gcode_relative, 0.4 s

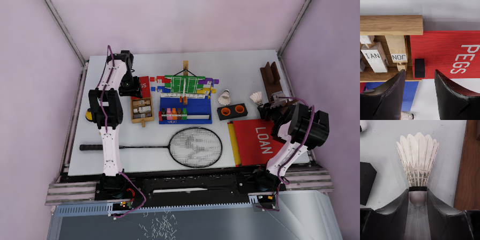R 372 -383 31, 92 26 -28, 27 -96 0, 24. L 468 233 59, 2 1 -100, 99 10 3, 40. Camera -184 38 978, 47 -1 -88, -4 -100 -2

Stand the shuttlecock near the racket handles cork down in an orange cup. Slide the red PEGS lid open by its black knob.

T1 G91 G1 X0.3 Y0.0 Z0.8 A-0.1 B-0.1 C0.0 S16.5
T2 G91 G1 X3.0 Y-0.6 Z30.3 A-0.4 B-3.7 C0.7 S39.6
